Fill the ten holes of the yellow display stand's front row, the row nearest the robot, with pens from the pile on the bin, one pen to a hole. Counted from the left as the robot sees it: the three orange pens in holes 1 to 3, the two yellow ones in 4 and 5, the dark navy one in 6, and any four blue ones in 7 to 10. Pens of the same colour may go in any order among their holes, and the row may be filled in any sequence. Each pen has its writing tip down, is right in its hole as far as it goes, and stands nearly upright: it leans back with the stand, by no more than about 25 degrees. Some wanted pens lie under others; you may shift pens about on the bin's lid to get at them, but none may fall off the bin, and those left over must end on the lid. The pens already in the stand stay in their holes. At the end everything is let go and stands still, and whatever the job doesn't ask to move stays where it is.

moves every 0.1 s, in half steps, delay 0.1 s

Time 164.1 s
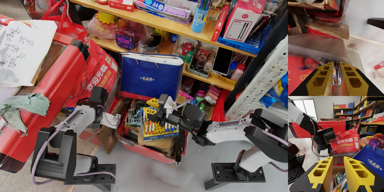C560 R502691352411502546546501589024 L446736355486595527476523406012

L498508498497496503500
L498508498
L497508497
L497508497
L498506498
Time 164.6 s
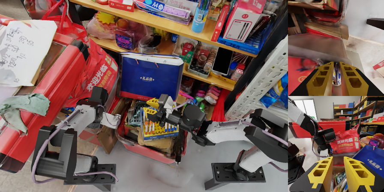C560 R502691352411502546546501589024 L446737355486596526476522405012

hold
hold
hold
hold
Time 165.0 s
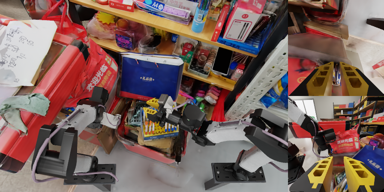C560 R502691352411502546546501589024 L446737355485596525477522405012

L498500498498500500494
L498500498498500500494
hold
hold
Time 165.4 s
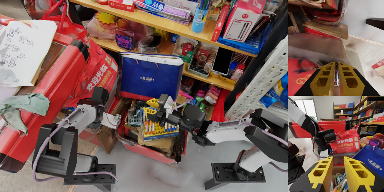C560 R502691352411502546546501589024 L446738355484596525477521405005

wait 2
L503490505504502499500
L504484509508502498500
L503472514514502497500
L504458518520500496500
L504456520521502495500
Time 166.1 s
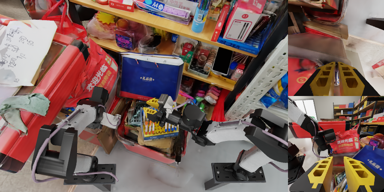C560 R502691352411502546546501589024 L446737355485595526477522405005

L504462518520502496500
L503474514514502497500
L504482509510502498500
L504486507506502499500
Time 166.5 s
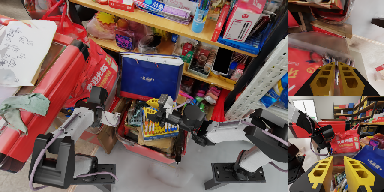C560 R502691352411502546546501589024 L446733356486594533477529407005

L502486508506502499500
L502486508506500499500
L502486508506502499500
L504488507506502499500
L504490507
L501494506
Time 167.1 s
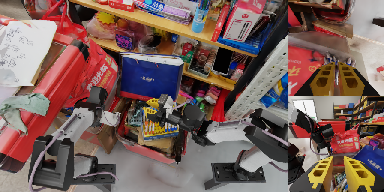C560 R502691352411502546546501589024 L446732357486593534478531408005

L501496504
L501496506
L501496504
L501496504
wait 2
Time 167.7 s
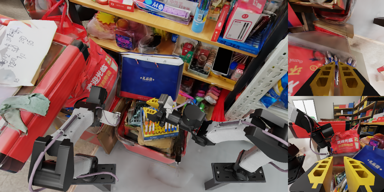C560 R502691352411502546546501589024 L446731357487593535477531408005

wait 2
L504498499
L506496501
L518488498
L528482496
L534478496502492498500
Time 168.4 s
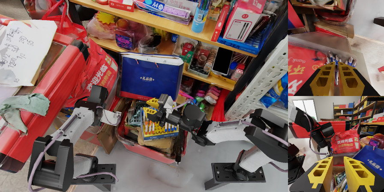C560 R502691352411502546546501589024 L448730357487593535475531408005

L533474499501486496500
L535468500500464484500
L537466502498444474500
L537468508492412457500
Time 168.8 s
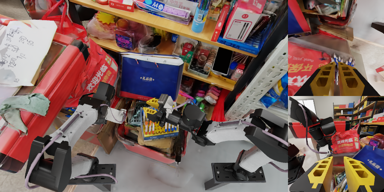C560 R502691352411502546546501589024 L454724357488593534482532407005

L535474509486386446500
L535480511480364437500
L531482511473350434500
L529484512468342438500
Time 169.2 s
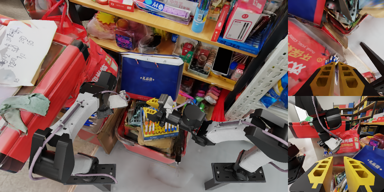C560 R502691352411502546546501589024 L458717360495597525537525410005

L531484511462340441500
L534482513458338448500
L536482512450336452500
L536482514444336459500
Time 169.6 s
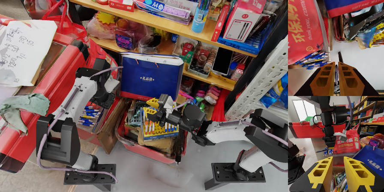C560 R502691352411502546546501589024 L461712362507599508592496462005

L534482513439336465500
L532480515435340474500
L532480513430344481500
L530486514433366486500
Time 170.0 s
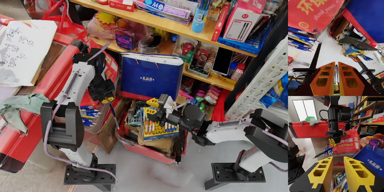C560 R502691352411502546546501589024 L464707365522597493590483540005

L525490513439384491500
L518498508454416494500
L513502505466440495500
L508508500477464497500
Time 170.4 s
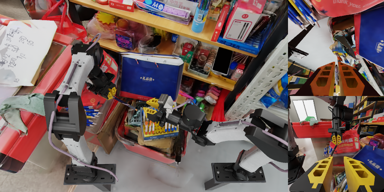C560 R502691352411502546546501589024 L467704367532593484557495582005

L506510499481478498500
L503512497485486497500
L503514497487490497500
L503514497487492499500
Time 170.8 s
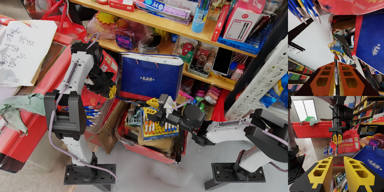C560 R502691352411502546546501589024 L468703367534592483549498587005

L501514496487492499500
L502512498491494498500
L502506498496496499500
L502504498
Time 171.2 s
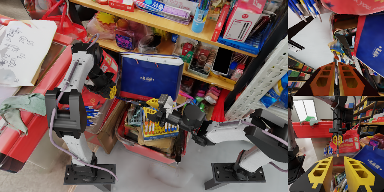C560 R502691352411502546546501589024 L468704367536591480546501589005

L499504496
L499504496
L499504496
L499504496
L500504498
L500504498
L499504496
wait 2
